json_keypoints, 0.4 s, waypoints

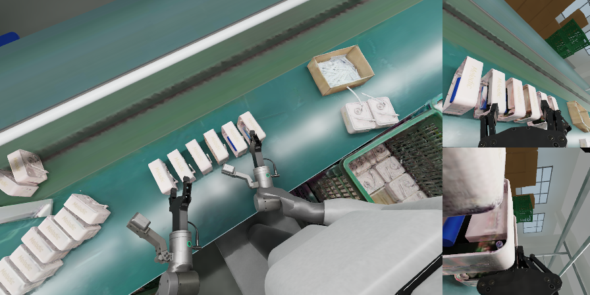R 403 -121 95, 93 -37 -3, 0 -7 100, 2. L 346 194 185, 86 -37 -34, -1 -69 72, 72. Camera 218 123 815, 26 -15 -95, -51 -86 0
{"right": {"points": [291.2, -75.9, 97.8, 402.5, -119.8, 83.6, 402.5, -121.4, 105.6]}, "left": {"points": [242.2, 237.4, 226.0, 345.8, 161.8, 217.8, 346.2, 225.4, 151.6]}}

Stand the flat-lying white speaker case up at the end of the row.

{"right": {"points": [289.5, -74.4, 98.4, 401.4, -115.6, 70.1, 401.5, -119.1, 120.1]}, "left": {"points": [242.2, 237.6, 225.8, 345.7, 161.8, 217.7, 346.2, 225.8, 151.1]}}
